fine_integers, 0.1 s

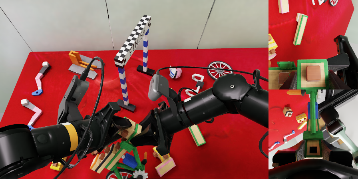R 156 4 249, -19 82 -53, -85 13 51, 31. L 165 41 276, 35 -67 -66, 36 -55 75, 31. Camera 13 -3 693, 52 3 -85, -1 -100 -4
15610,369,24857,-13650,20857,12942,3112,16545,4081,27557,22127,6155,2167,3108

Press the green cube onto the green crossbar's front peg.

17156,1441,27353,-12760,20284,13031,0,14939,2504,26706,22257,5934,1525,0
